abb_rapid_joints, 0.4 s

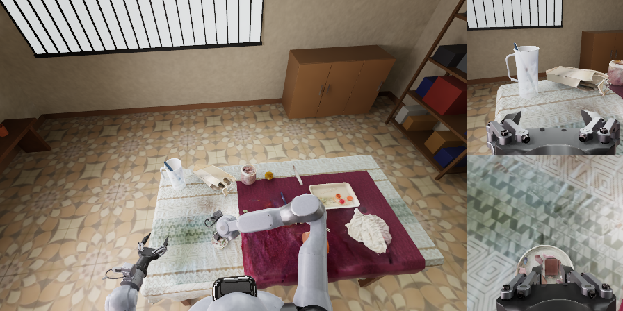R joints -142 -74 92 101 149 -22 46, 455 57 20, 27 15 -95, 49 -87 0, 27. L joints 101 -63 -72 -135 -40 35 21, 413 334 198, 92 -24 -30, -25 -97 2, 90. Camera -44 1 1193, 68 -4 -73, -9 -100 -2
T_ROB_R: MoveAbsJ [-141.7,-74.2,92.2,100.8,149.4,-22.5,46.5], vmax, fine, tool0;
T_ROB_R: g_MoveTo 27.4;
T_ROB_L: MoveAbsJ [100.7,-62.7,-72.5,-135.2,-40.1,35.0,21.0], vmax, fine, tool0;
T_ROB_L: g_MoveTo 89.8;

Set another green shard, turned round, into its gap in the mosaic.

T_ROB_R: MoveAbsJ [-141.9,-72.7,95.0,102.0,150.3,-24.0,49.2], vmax, fine, tool0;
T_ROB_R: g_MoveTo 25.9;
